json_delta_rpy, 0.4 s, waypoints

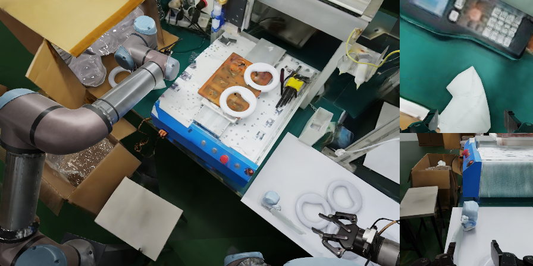R 351 -461 133, 26 74 -62, 94 -34 -1, 49. L 799 311 54, -1 10 -99, -100 -9 0, 87. Camera 186 -100 994, 39 11 -91, 28 -96 0

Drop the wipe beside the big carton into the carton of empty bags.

{"right": {"position": {"x": -0.1, "y": 0.2, "z": -0.1}}, "left": {"position": {"x": 0.3, "y": -0.3, "z": -41.4}, "rotation": {"roll": 0.0, "pitch": 0.1, "yaw": 0.1}}}
